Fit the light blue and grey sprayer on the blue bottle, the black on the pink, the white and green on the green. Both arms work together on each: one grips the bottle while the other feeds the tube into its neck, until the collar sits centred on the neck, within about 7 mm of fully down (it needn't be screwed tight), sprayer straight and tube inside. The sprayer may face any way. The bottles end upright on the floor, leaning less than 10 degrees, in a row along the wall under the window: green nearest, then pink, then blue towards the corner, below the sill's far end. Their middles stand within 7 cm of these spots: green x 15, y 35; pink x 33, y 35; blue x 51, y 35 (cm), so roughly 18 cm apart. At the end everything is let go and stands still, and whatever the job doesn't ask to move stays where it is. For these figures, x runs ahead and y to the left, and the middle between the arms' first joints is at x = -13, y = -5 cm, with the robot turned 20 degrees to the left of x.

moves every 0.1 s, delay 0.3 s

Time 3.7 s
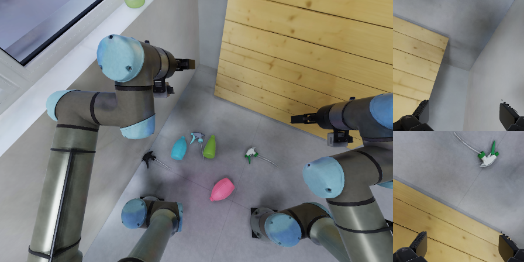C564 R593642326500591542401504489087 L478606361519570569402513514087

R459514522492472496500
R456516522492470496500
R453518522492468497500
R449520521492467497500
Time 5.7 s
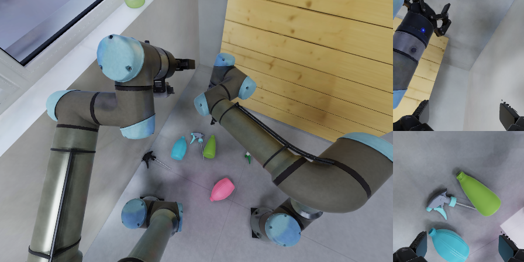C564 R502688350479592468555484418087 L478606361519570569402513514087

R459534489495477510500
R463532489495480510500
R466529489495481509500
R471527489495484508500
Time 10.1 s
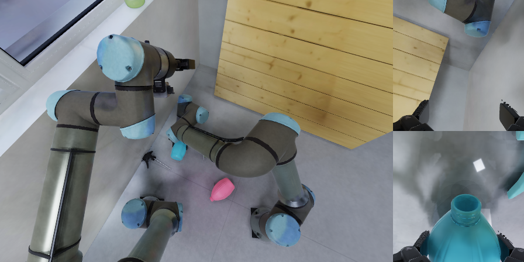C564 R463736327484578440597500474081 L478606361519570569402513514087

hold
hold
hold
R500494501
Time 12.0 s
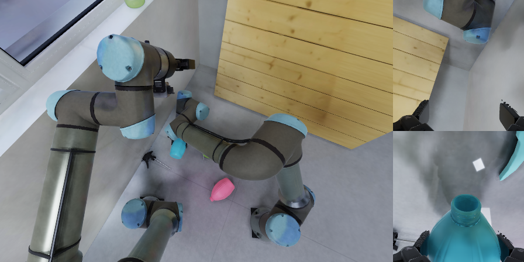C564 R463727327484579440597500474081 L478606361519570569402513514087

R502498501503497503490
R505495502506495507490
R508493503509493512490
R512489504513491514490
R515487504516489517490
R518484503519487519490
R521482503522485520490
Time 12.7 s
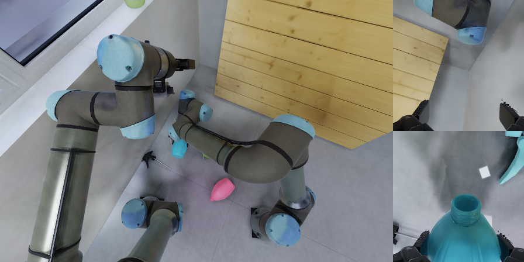C564 R466724328478582447597515483081 L478606361519570569402513514087

R524479502525484521490
R527476500527483521490
R530475498529483520490
R532473496531483519490
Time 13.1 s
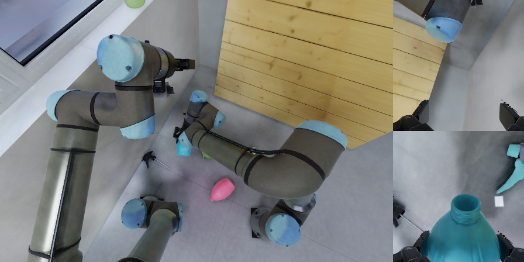C564 R472719329467587463593537503081 L478606361519570569402513514087

R535472494533483518490
R537471491534483516490
R539472487534485514490
R539473485534486513490
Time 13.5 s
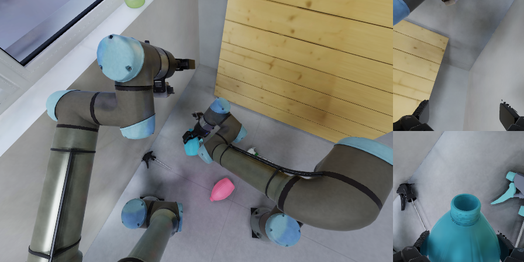C564 R482709328451586487577550539081 L478606361519570569402513514087

R540474483533488511490
R538476482532489509490
R537478481529491507490
R533482482526492506490
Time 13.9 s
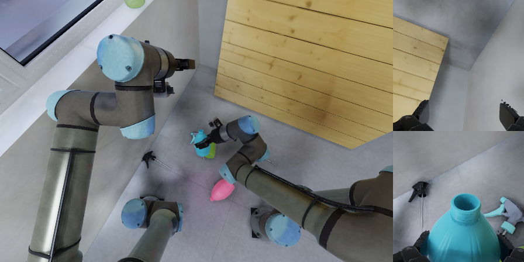C564 R498697323434574514556535575081 L478606361519570569402513514087

R530484483522494505490
R525488485518496504490
R519491488514497502490
R511496493509499501490
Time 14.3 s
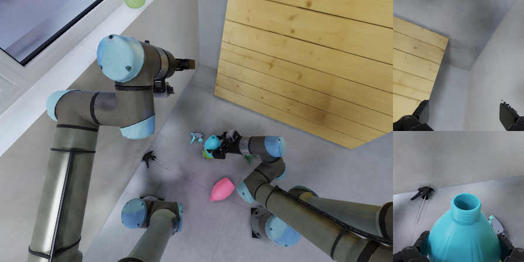C564 R510690317427561530545511589081 L478606361519570569402513514087

R505499497504499500490
hold
hold
hold
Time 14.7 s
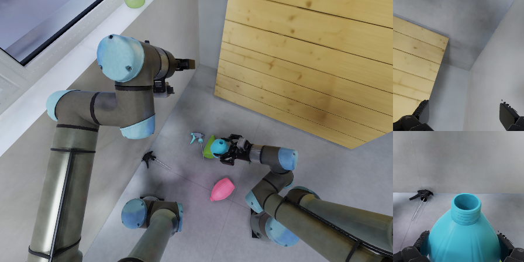C564 R515687314425555536543500590081 L478606361519570569402513514087

hold
L502514505496499500500
L510554517486499499500
L520609527472498498500
L528660526460496498500
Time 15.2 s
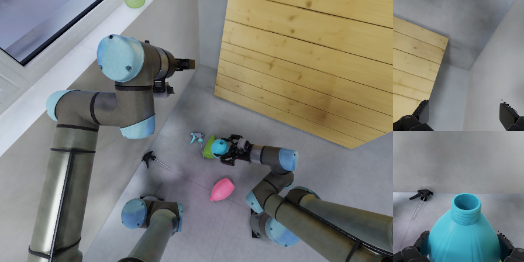C564 R516687313425555536543499590081 L478606361519570568402513514087

L520615513471497499500
L521629498467496501500
L521647480461495504500
L519631481465495504500
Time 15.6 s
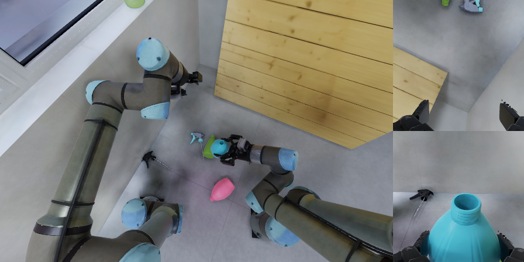C564 R515687313425555536543499590081 L485645369518589541402518505087

L514617466468496505500
L511610454468495507500
L510596458472496506500
L505566463479497506500
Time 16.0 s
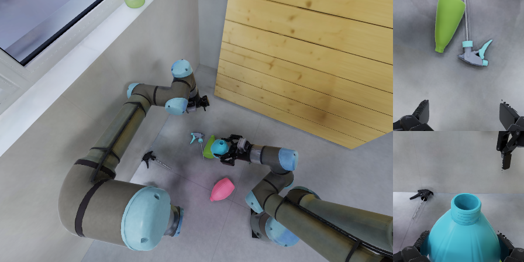C564 R515687313425555536543499590081 L492690364513599502401513493087

L501541474487499504500
L501534478489499503500
L500508494
hold
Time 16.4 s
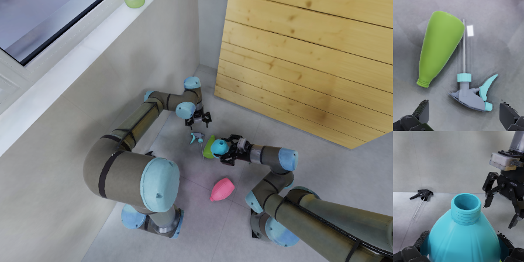C564 R515687313425555536543499590081 L494721350506596472401502486087

hold
hold
L501506497500500500460
L501511495500500500460
L502514494500500500460
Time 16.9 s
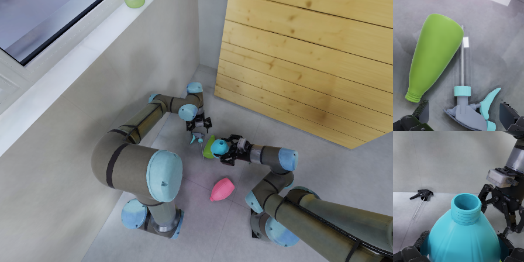C564 R515687313425555536543499590081 L495726347505594466401500485087

L502512495500499500466
L502511496500499500481
L501510496500500500492
L501509497
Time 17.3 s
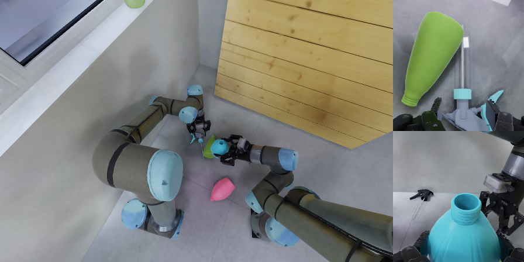C564 R515687313425555536543499590081 L495730345505594466401500485052

L501509497
L501508497
L501508497
L501506498
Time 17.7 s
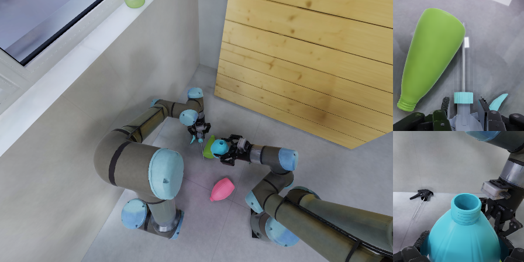C564 R515687313425555536543499590081 L495733344505594466401500485039

L500506498
L500505498
L500505498
L501505499
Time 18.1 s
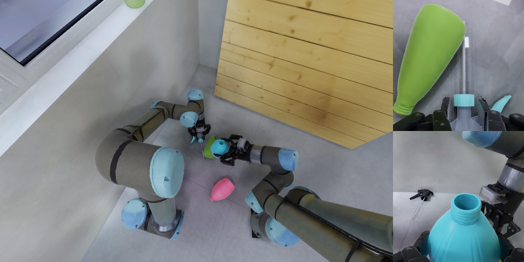C564 R515687313425555536543499590081 L495736343505594466401500485039

L501504499
L501504499
L501503499
L501503498
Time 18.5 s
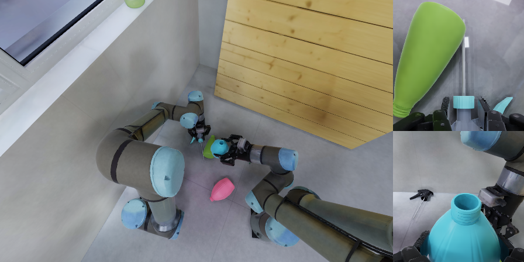C564 R515687313425555536543499590081 L495737343505594466401500485039

L501503498
L500502499
L500502500
L500502499
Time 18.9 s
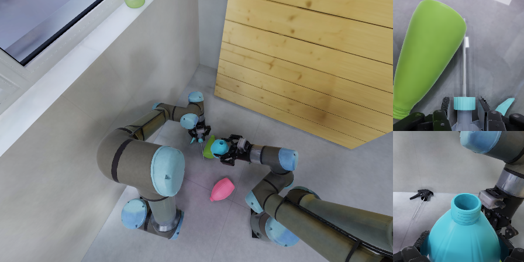C564 R515687313425555536543499590081 L495738342505594466401500485039

L500503499
L501503499
L501503500
L501503499
L500503499
